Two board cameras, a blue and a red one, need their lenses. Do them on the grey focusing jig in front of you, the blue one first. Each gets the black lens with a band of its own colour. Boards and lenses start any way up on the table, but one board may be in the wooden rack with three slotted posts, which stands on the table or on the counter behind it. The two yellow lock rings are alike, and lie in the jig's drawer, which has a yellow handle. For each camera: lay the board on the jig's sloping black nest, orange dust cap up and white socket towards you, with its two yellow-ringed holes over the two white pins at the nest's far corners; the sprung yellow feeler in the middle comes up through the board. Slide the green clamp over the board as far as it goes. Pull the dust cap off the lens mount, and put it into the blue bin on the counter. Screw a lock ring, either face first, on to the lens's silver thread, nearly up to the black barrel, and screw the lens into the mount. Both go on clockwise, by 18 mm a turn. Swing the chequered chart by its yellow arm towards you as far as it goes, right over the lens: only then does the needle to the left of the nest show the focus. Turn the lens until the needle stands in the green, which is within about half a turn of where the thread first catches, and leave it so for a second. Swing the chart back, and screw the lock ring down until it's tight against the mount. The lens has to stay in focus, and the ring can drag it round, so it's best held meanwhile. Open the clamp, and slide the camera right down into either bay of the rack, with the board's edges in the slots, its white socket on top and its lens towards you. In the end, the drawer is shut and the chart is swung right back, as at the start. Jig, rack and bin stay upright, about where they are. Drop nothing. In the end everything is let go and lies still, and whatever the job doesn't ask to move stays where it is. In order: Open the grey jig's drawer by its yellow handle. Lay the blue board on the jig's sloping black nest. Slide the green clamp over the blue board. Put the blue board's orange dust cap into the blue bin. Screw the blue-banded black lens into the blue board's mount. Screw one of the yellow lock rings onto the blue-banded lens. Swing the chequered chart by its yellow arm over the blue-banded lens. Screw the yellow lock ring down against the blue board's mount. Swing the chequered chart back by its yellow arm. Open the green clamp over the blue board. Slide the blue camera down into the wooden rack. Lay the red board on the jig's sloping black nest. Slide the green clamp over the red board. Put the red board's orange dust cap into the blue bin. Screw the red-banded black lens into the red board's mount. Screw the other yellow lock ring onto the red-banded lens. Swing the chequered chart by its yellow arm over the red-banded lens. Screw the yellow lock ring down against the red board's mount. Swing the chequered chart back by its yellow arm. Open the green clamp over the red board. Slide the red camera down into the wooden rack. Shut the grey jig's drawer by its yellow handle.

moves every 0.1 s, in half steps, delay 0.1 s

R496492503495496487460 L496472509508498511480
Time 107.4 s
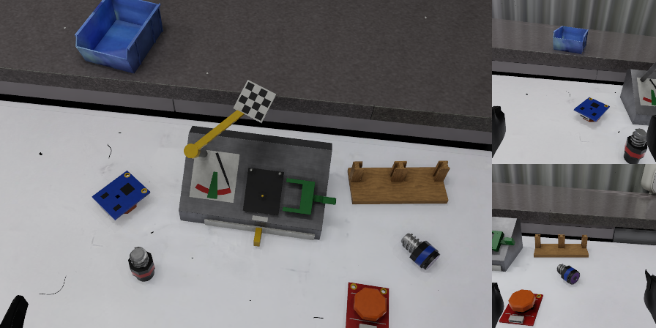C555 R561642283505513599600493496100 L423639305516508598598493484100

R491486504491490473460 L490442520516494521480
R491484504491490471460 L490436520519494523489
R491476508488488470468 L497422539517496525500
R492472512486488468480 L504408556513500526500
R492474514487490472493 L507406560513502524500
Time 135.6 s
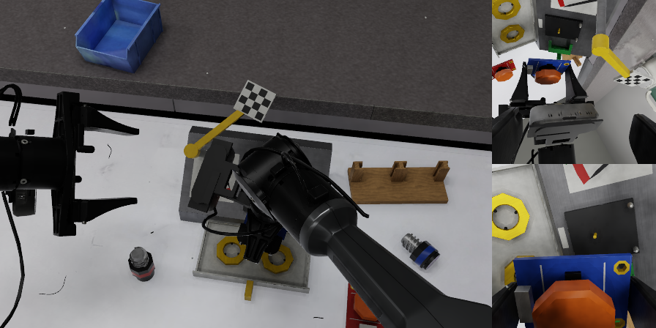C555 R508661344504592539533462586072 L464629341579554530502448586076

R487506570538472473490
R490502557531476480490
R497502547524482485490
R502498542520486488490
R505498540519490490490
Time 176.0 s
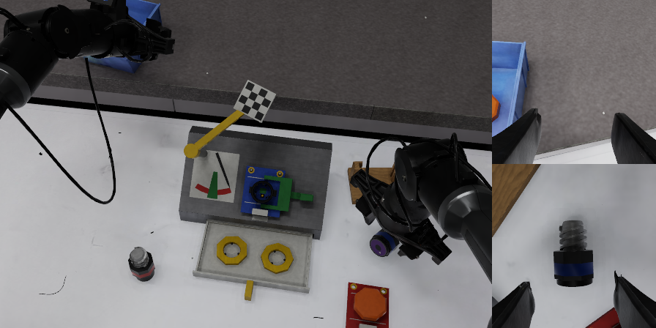C555 R550673342504598518564511424056 L463631407535557574592492463050

R510496510503504475500
R513494506503502481500
R515492503501500486500
R517490503502500487500
R519490503502498487500
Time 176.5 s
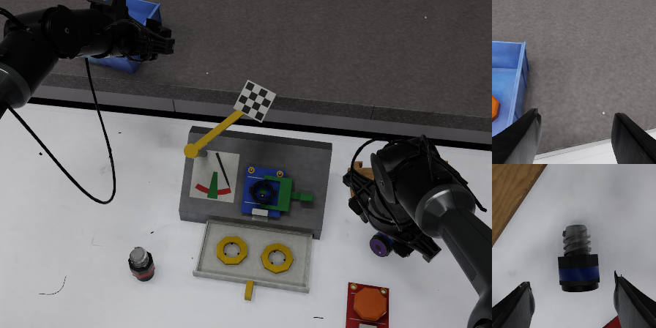C555 R550674343512598519562507422056 L463631407535557574592492463050

R518492501500498488500
R514492501500498490500
R509494502501498494500
R504496501
hold
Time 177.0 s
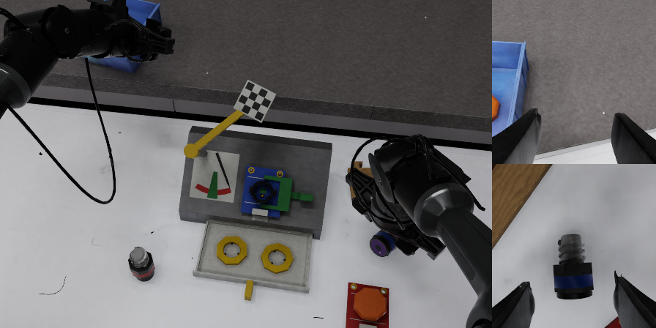C555 R552673344516597519563504422056 L463631407535557574592492463050

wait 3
R503512507502500500500
R507524517506498501500
R509536517
R508542513
R509542504498498500500
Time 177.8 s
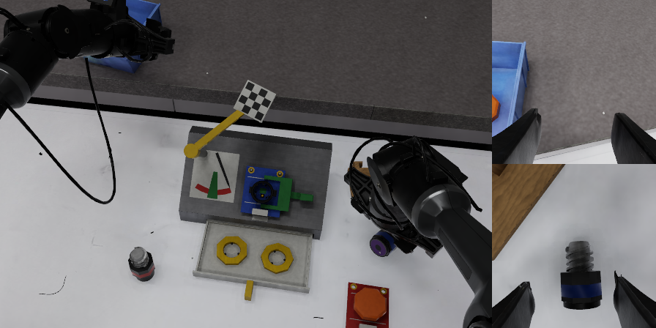C555 R552675346516596522564506424056 L463631407535557574592492463050

R509536502
R508524500
R508522500
R508522499498500500500
R507526497
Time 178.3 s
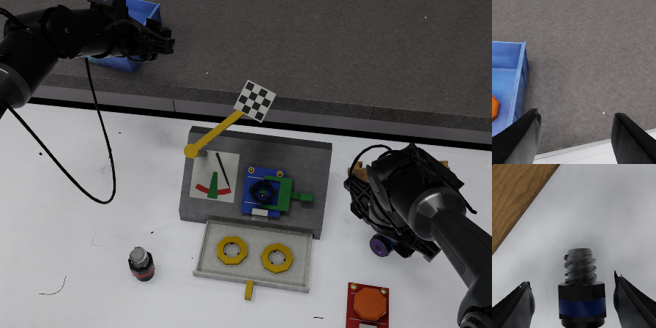C555 R552680346516596521565506424056 L463631407535557574592492463050

R509528494496502499500
R509524494
R507518495
R506512497
R506510497
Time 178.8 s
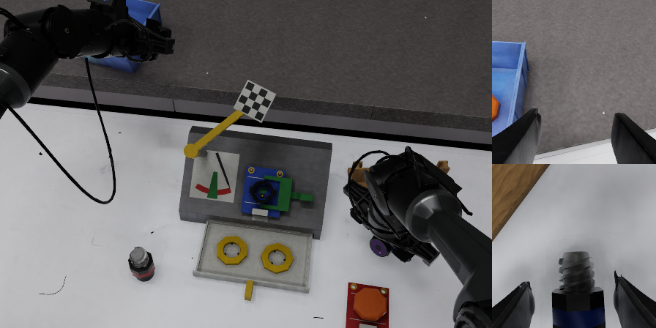C555 R553683346517597519565504424056 L463631407535557574592492463050

R506508497
R506508497
R504508497
R504506497
R502502500
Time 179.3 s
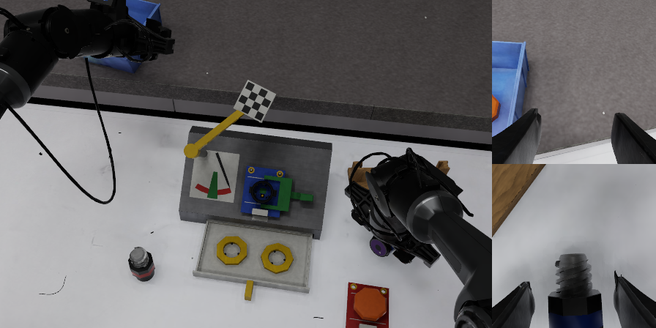C555 R554684346517597519565504424056 L463631407535557574592492463050

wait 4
R494488491496500501500
R488476482492500500500
R486454480494500499500
R483434485
R479428496505498503500
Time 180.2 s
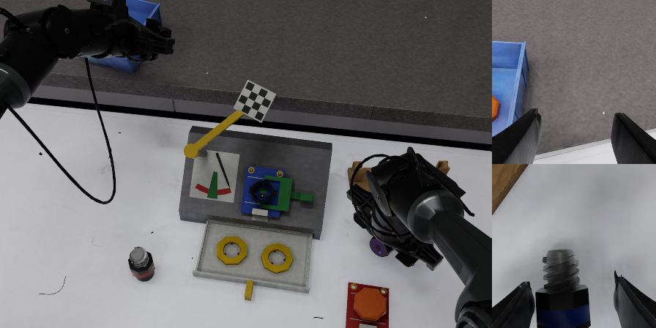C555 R554682343518597516564500423056 L463631407535557574592492463050

R480432502509496504500
R484454503507496503500
R488470500
R488482500
R490484500
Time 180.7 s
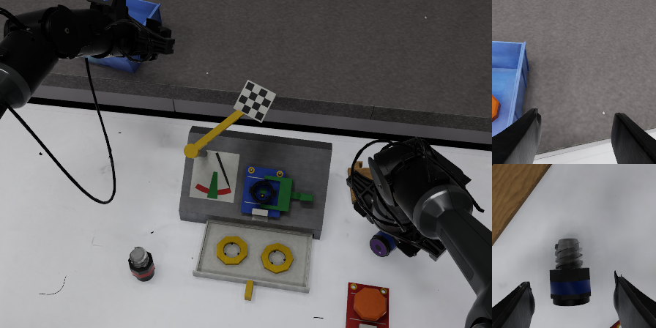C555 R553675344518597519564503423056 L463631407535557574592492463050

R490484500
R490484502
R492486501
R494492501
R498496500
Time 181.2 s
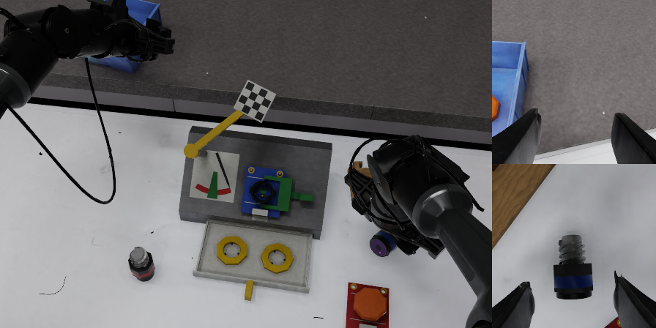C555 R552673344517597519565504424056 L463631407535557574592492463050

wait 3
R500502498
R499504496
R499504496
R499504494
R501506494
R501506494
R501506496
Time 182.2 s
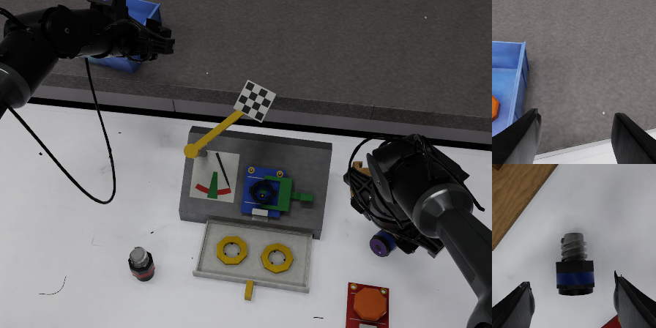C555 R551672344517597520565504424056 L463631407535557574592492463050

R501504496
hold
hold
hold
hold
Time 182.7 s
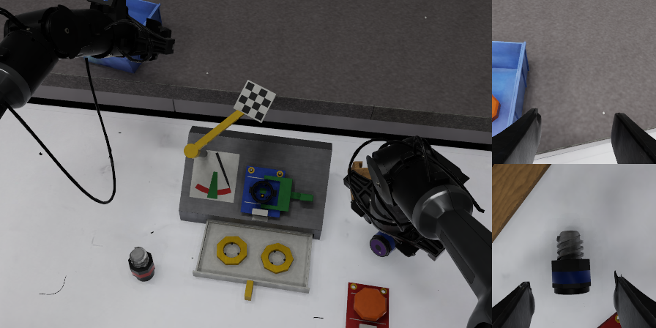C555 R551673343517597519565504424056 L463631407535557574592492463050

hold
R504510509502500502500
R507518517504500501500
R510532519
R511544516
R512542510
R514538508
R511532506
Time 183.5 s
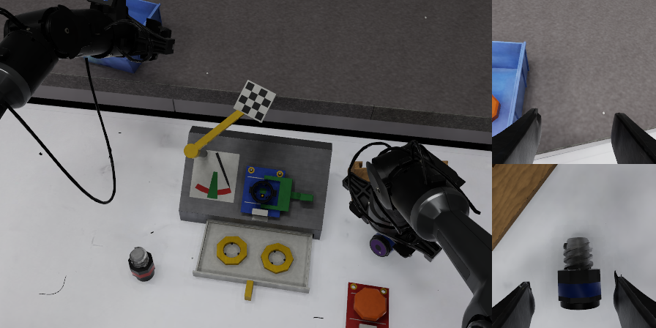C555 R551677345515597521565506424056 L463631407535557574592492463050

R512532508
R511530506
R513528504498500498500
R513528502
R513528502496500499500
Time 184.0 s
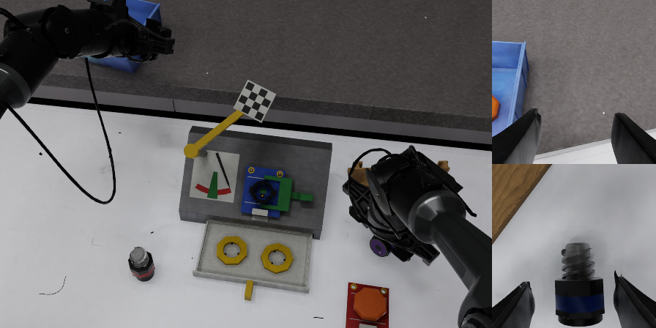C555 R552681345515597521565506424056 L463631407535557574592492463050

R511524502
R509518502
R507512503
R507508505
R507510505
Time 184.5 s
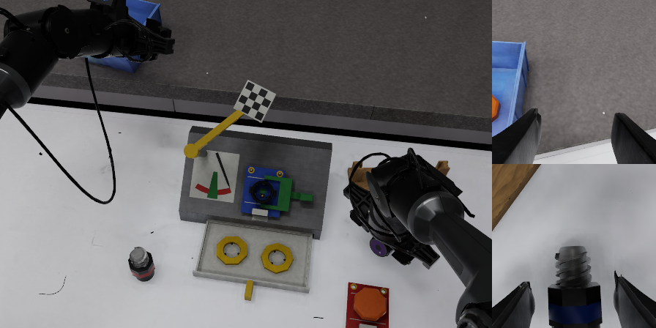C555 R553684345516597519565504424056 L463631407535557574592492463050

R507508505
R505504503
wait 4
R495486493498500498500
R491474483494500499500
R486454480
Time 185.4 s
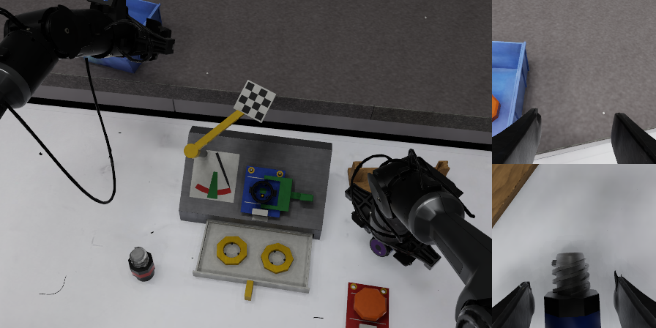C555 R554685345516597519565504424056 L463631407535557574592492463050

R485436483
R482430491502500502500
R481436495507500503500
R485458495
R487476494
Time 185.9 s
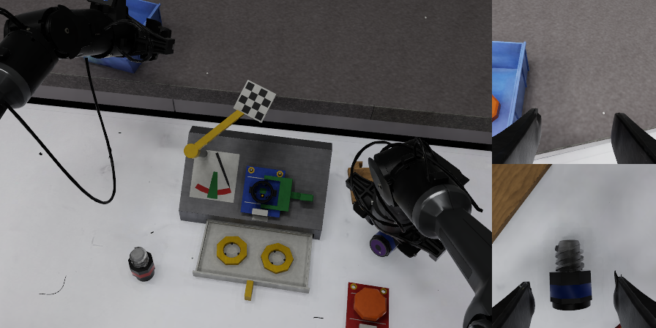C555 R553675344517597519565503424056 L463631407535557574592492463050

R491488494
R491492494
R491492494
R493492495
R495494497
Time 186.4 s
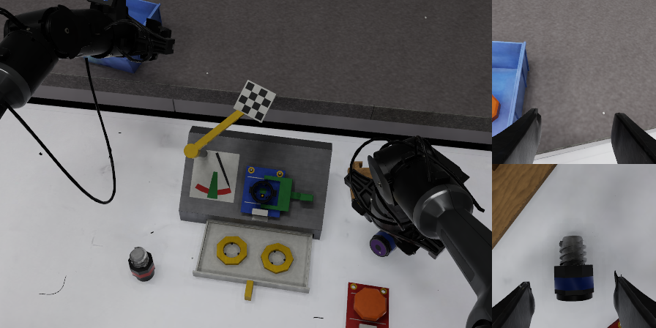C555 R552673344517597520565504424056 L463631407535557574592492463050

hold
hold
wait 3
R498500502
hold
hold
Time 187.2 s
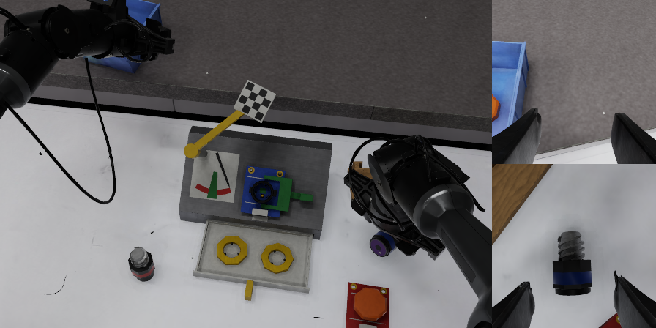C555 R551673343516597519565504424056 L463631407535557574592492463050

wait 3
R503512507502500500500
R509520515504500499500
R511534516
R511544516
R512540510
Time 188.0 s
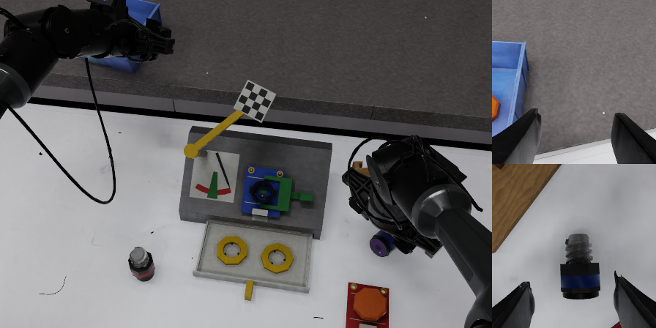C555 R551674345515597521565506424056 L463631407535557574592492463050

R515538505
R516536501
R516536501
R516534501
R514532499495500497500
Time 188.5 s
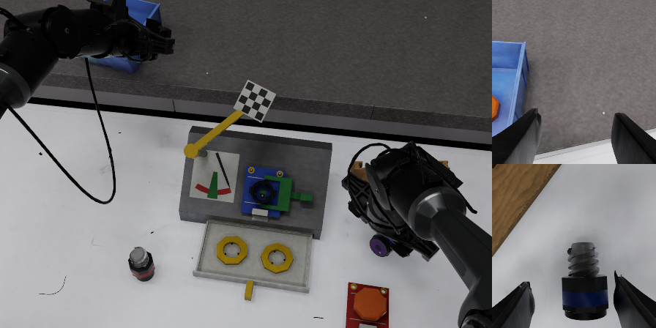C555 R551679346515597521565507424056 L463631407535557574592492463050

R514532497
R514530497
R514524497
R512518500
R512514498
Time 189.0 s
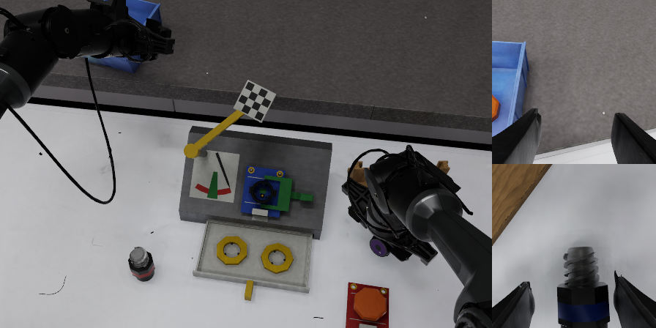C555 R552683346515597520565505424056 L463631407535557574592492463050

R511514496
R511514496
R511514496
R510512498
R506508499
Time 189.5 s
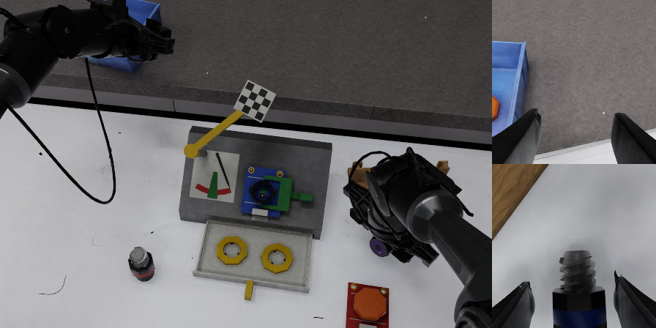C555 R553684346516597520565505424056 L463631407535557574592492463050

hold
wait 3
R494486491496500501500
R490474481492500500500
R488454480494500499500
R483434483
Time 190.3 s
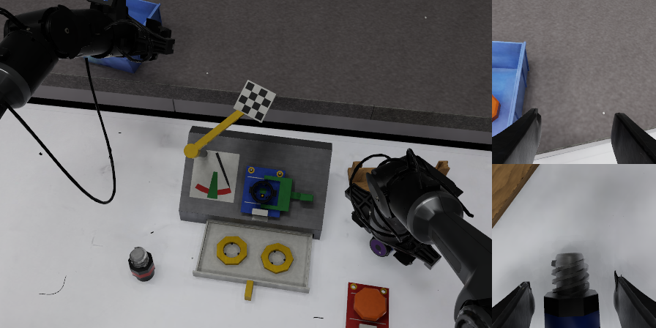C555 R554685345517597518565503424056 L463631407535557574592492463050

R479426496505500503500
R478430504507498505500
R484452503505498503500
R486470503
R488482500
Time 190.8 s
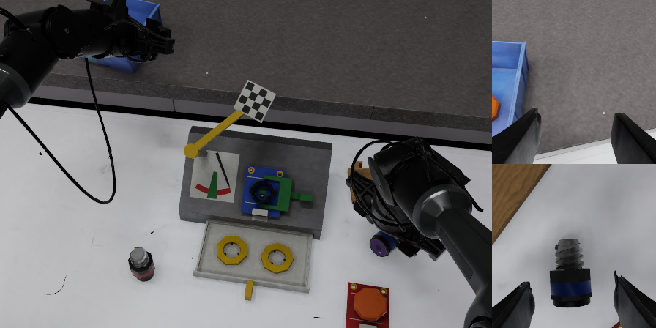C555 R553675344517597519564503423056 L463631407535557574592492463050

R488484500
R490484502
R490484502
R490486502
R494490501
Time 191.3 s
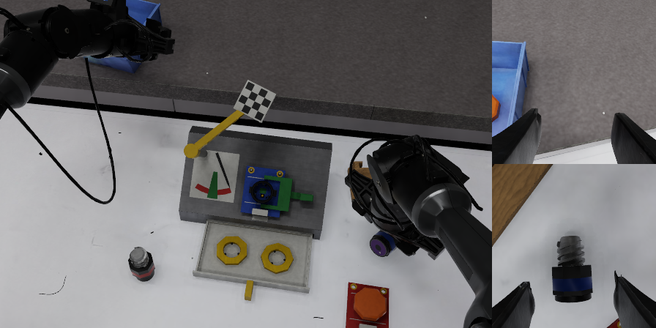C555 R552674344517597519564503424056 L463631407535557574592492463050

R496494501
hold
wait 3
R502502498500498500500
R506502497
R505502495
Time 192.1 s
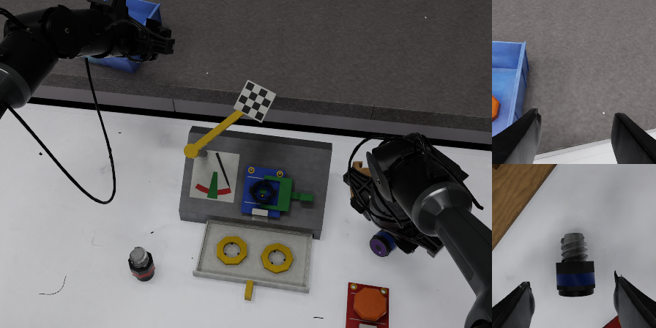C555 R551673344516597519565504424056 L463631407535557574592492463050

R505504493
R503508493
R503510493
R503510493
R503510493
R503508495
R502506498
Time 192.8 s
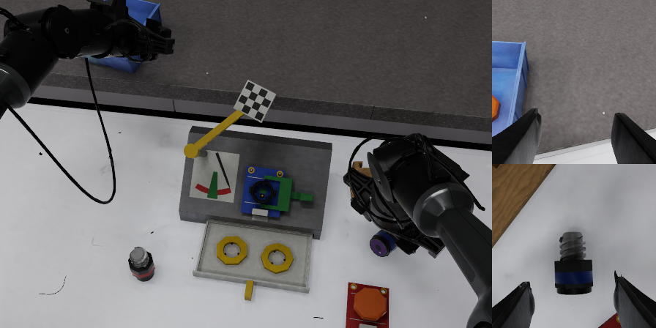C555 R551672343516597519566504425056 L463631407535557574592492463050

hold
hold
hold
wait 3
R503510507504498499500
R505518515506500501500
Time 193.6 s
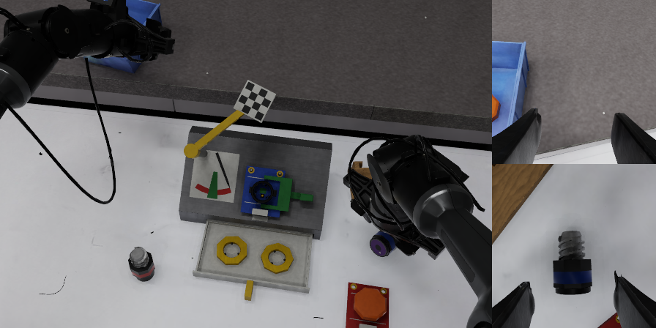C555 R551673343516597519566503425056 L463631407535557574592492463050

R509530517
R513538514
R512534508
R509532506
R509528506498502498500
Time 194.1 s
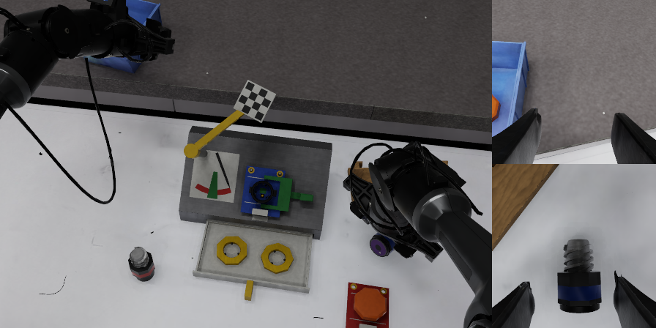C555 R552678345515597521566507425056 L463631407535557574592492463050

R511526506
R511524506
R509522506
R509520504499502496500
R508522500
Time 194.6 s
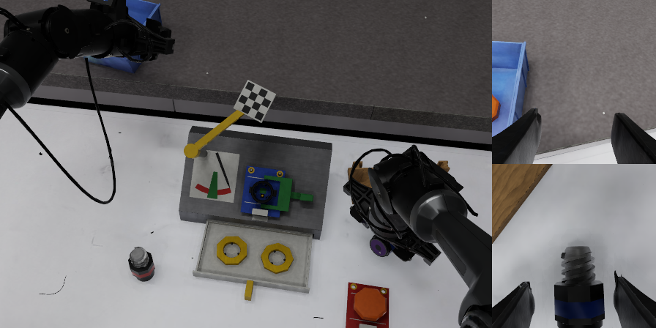C555 R552682346515597520566506425056 L463631407535557574592492463050

R510518500497502496500
R506512501
R506508501
R506504501
R506502501
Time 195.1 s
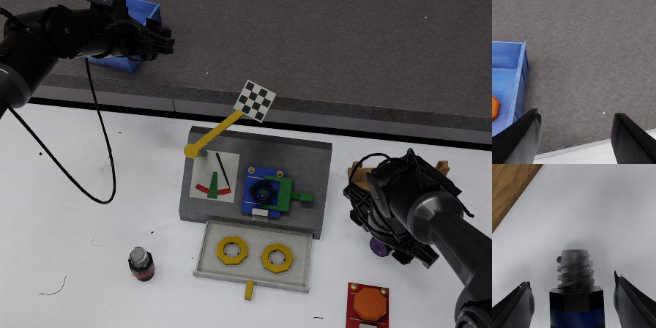C555 R553684345516597519565505424056 L463631407535557574592492463050

R507502503
R506502501
R504502501
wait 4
R495486493496500501500
R491474483494500499500
R486454480
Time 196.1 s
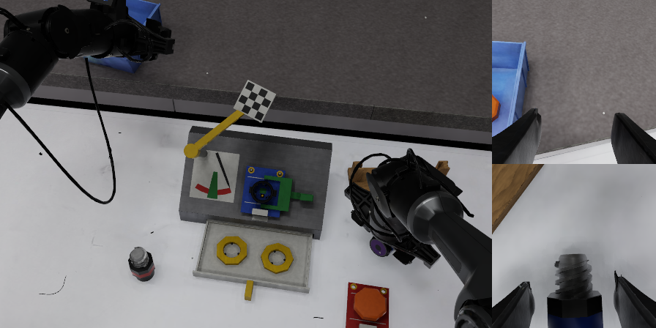C555 R554684345517597519565503424056 L463631407535557574592492463050

R483438483
R480432494505498503500
R479436498507498505500
R484458499505498503500
R487476496
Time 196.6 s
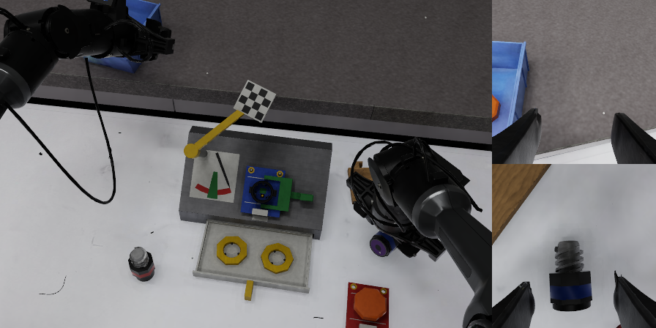C555 R553676344518597518564503423056 L463631407535557574592492463050

R489486496
R489490496
R489490496
R489490496
R491490498
R496494499
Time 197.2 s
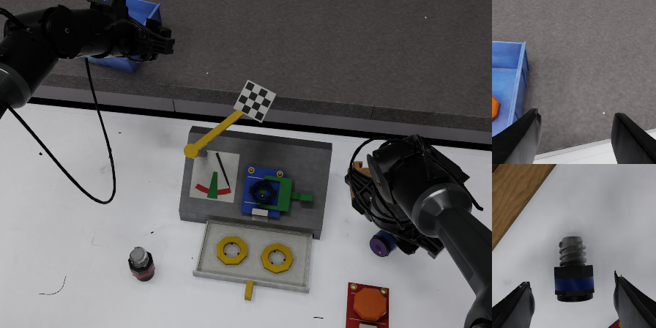C555 R552673344517597519564504424056 L463631407535557574592492463050

hold
hold
hold
hold
R495504497490500514500
R493510493481502530500
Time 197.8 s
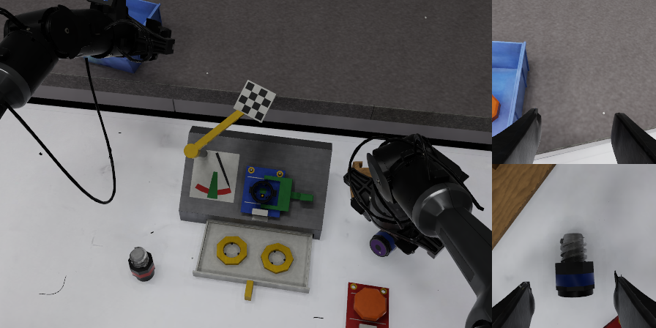C555 R551673344516597519565504424056 L463631407535557574592492463050

R500526500478500533500
R513544506475500529500
R511542504481498518500
R509540502487498508500
R504536501493500503500
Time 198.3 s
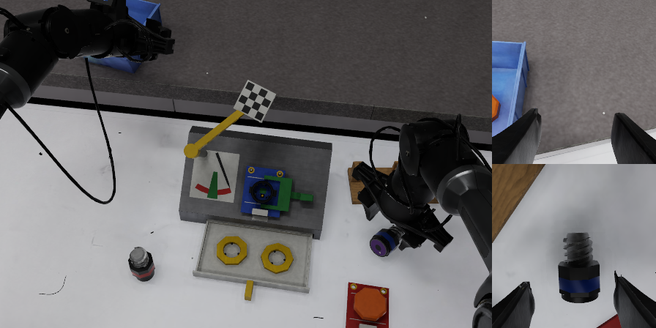C555 R551675345500600508564507424056 L463631407535557574592492463050

R504536501
R502534502
R502528502
R504528501
R504528499
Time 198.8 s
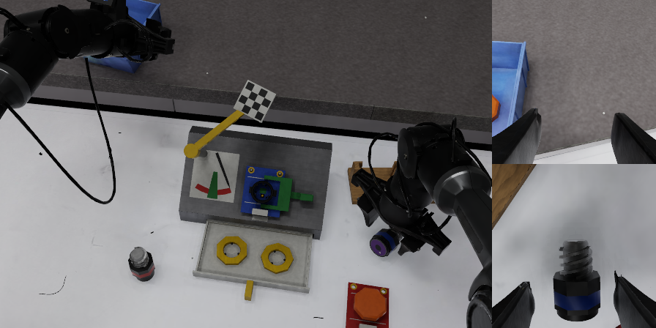C555 R552680345499600505565504424056 L463631407535557574592492463050

R503530495496502501500
R502530491
R502528489494502501500
R500522492
R502520491
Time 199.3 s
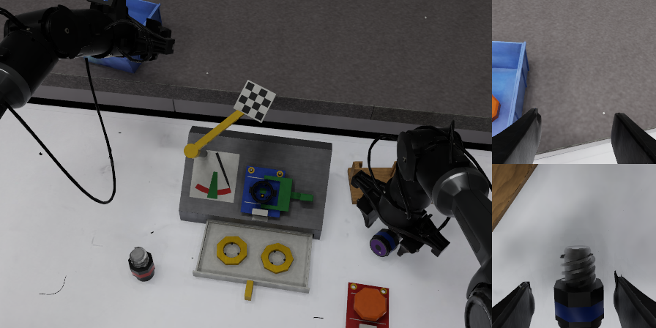C555 R552682345499600506565505424056 L463631407535557574592492463050

R500518492
R500518492
R501516494
R501510496
R502504498
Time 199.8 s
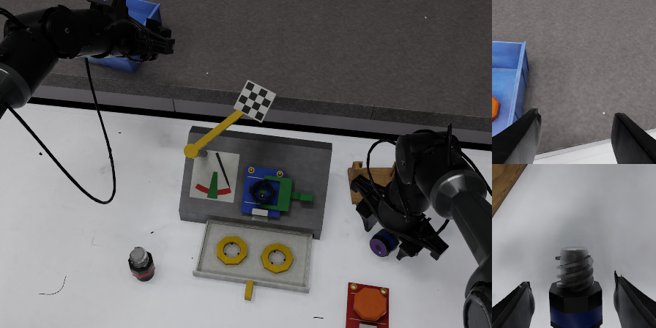C555 R552684345499600504565504424056 L463631407535557574592492463050

hold
hold
hold
hold
R500500500500500500460 L517494483491502498500
R500500500500500500460 L533488467485504495500
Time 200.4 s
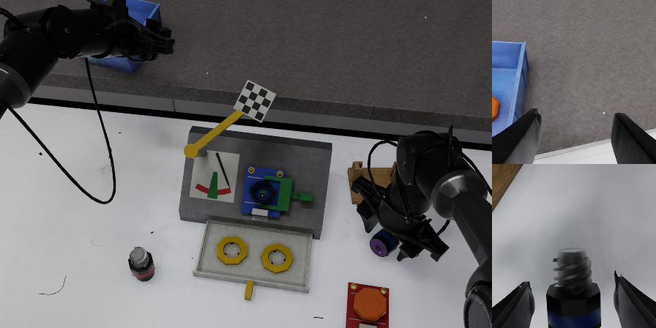C555 R552684344499600504565504424049 L463631407535557574592491463050

R500500500500500500460 L546474453480506490500
R500500500500500500467 L560462442481508485500
R500500500500500500467 L557456445485506487500
R500500500500500500467 L560460440485506485500
L565468435482506481500
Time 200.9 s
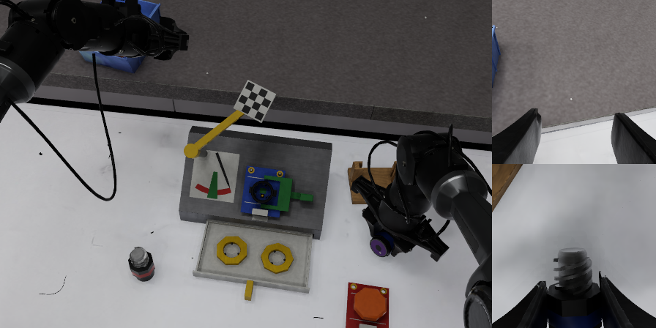C555 R552684344499600504565504424034 L470628400540563567591482463050

L565478433482506481500
R497490496498500500490 L567486424480506481500
R497478493496500503490 L566494418476508482500
R496468491 L565498414474508482500
R495470495 L547502434479506488500
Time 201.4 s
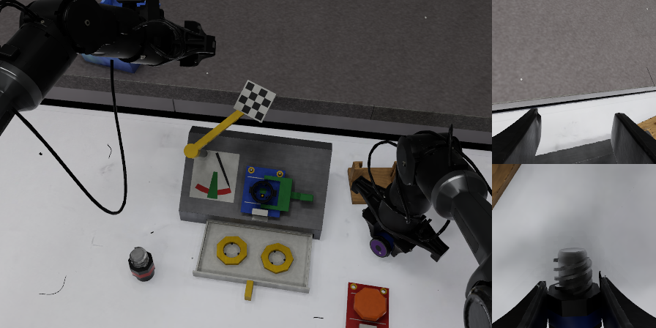C555 R552684344499600503565503424034 L481623389548564560588469463050

R485458507503504506490 L544502433479506488500
R475446517510506510490 L547504424477506488500
R466438523513510514490 L553504413473508487500
R471446518512506510490 L544506429478508490500
R463442521515510513490 L541504427478508490500
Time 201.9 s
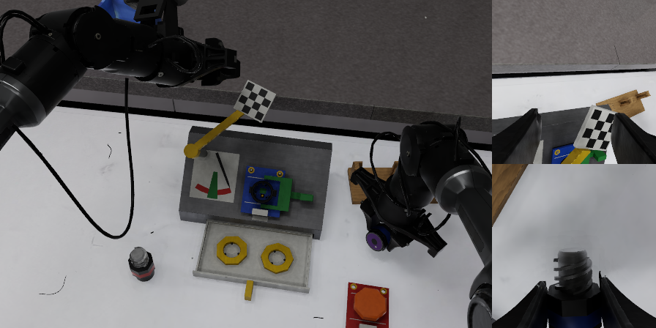C555 R549679345494600505561507421034 L491621375556566551583456466050

R455436523515512517490 L542506421475506488500
R444428529521516523490 L548506408471508487500
R454438525517510517490 L537506426476506490500
R452432525518512519490 L535512428476506490500
R447422530521514523490 L535518424476506490500
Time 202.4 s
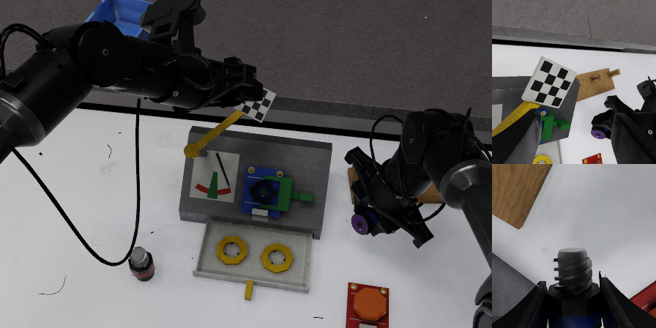C555 R543671348485598512552518416034 L497620363561567542579447469050

R445418531523514524490 L536522422476508490500
R438408530524516528490 L535532424478508490500
R434404529524518530490 L529542429478506492500
R438410526522516528490 L525546440480504494500
R432410519518518533490 L518546446483506497500
